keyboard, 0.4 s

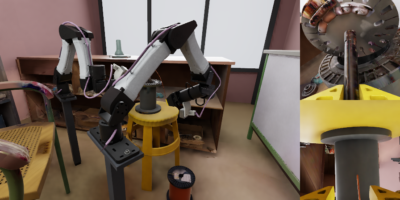R 103 263 739, -64 49 59, -69 -2 -72, 31. L -97 179 794, 82 0 57, 53 37 -77, 14. Camera 346, 0 33 94, 100 0 0

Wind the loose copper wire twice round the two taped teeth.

R> a9 f5 w3 i5 q1 j2 x7 L> x14
